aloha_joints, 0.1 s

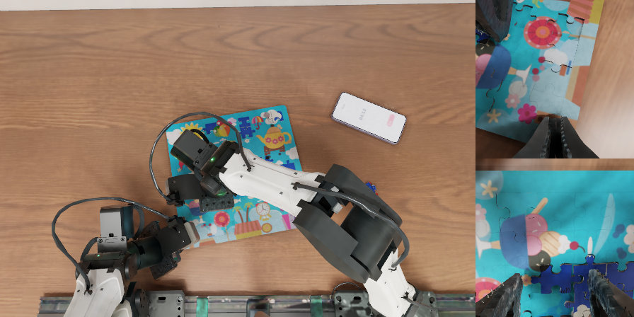R joints 54 122 82 -39 -6 -46, 243 107 25, 2 20 -98, 98 16 6, 50. L joints 2 55 4 -21 39 61, 138 157 20, 28 -60 -75, -90 -43 1, 0. Camera 27 30 890, 33 1 -95, 0 -100 -2
[0.042, 0.954, 0.073, -0.375, 0.673, 1.062, 0.00, 0.941, 2.136, 1.429, -0.682, -0.113, -0.804, 0.53]

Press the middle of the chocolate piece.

[0.035, 0.966, 0.064, -0.403, 0.620, 1.062, 0.00, 0.942, 2.134, 1.434, -0.682, -0.114, -0.807, 0.52]
